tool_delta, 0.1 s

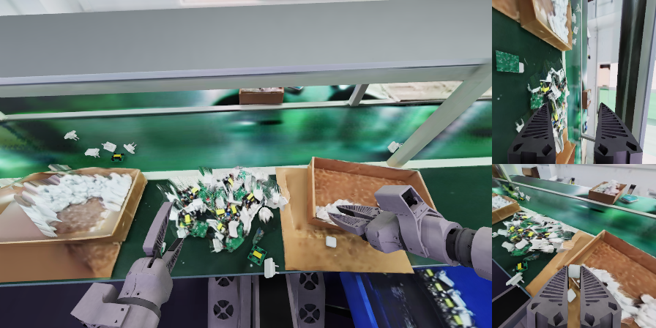R 244 510 203, -36 77 53, 84 1 55, 28. L -192 464 158, 2 38 93, 0 -93 38, 119. Camera 646, -2 80 60, 100 2 0

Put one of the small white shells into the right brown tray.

R518563523499500500472
